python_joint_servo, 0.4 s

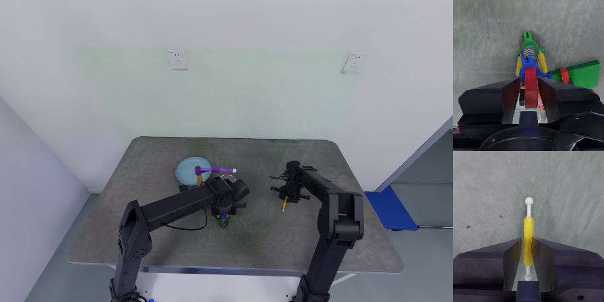R joints -2 112 80 -51 2 15, 386 -311 53, 10 3 -99, 27 96 5, 10. L joints -54 115 101 -65 -16 -55, 292 -21 126, 29 1 -96, -4 100 0, 21. Camera -75 -39 849, 70 1 -71, 2 -100 0
right.servo_j([-0.032, 1.953, 1.394, -0.886, 0.041, 0.255])
right.gripper.move(0.010)
left.servo_j([-0.951, 2.015, 1.771, -1.131, -0.275, -0.957])
left.gripper.move(0.021)

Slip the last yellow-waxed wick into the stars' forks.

right.servo_j([0.088, 1.541, 0.852, -0.416, 0.103, 0.245])
right.gripper.move(0.004)
left.servo_j([-0.954, 2.016, 1.772, -1.136, -0.279, -0.999])
left.gripper.move(0.022)
